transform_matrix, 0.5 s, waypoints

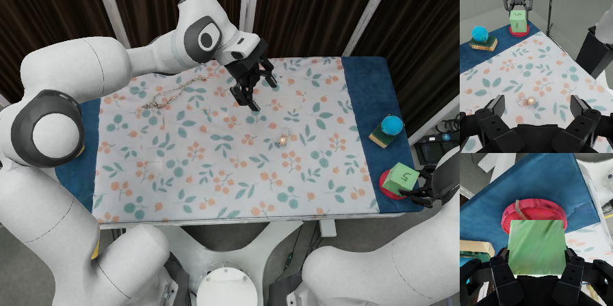R 363 -507 63, 32 63 -71, -88 47 1, 59. L 508 -43 247, -33 -62 -71, -88 47 0, 85. Camera -30 22 1121, 38 2 -92, 9 -100 2
right matrix: -0.335 -0.884 0.325 0.363 -0.625 0.467 0.626 -0.507 -0.705 0.007 -0.709 0.063; gripper: 0.059
left matrix: -0.337 -0.882 -0.328 0.508 -0.628 0.470 -0.620 -0.043 0.702 -0.003 -0.712 0.247; gripper: 0.085

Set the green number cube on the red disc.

right matrix: -0.332 -0.883 0.330 0.364 -0.627 0.469 0.623 -0.512 -0.705 0.000 -0.709 0.059; gripper: 0.019
left matrix: -0.336 -0.882 -0.329 0.509 -0.626 0.470 -0.622 -0.043 0.703 -0.002 -0.711 0.247
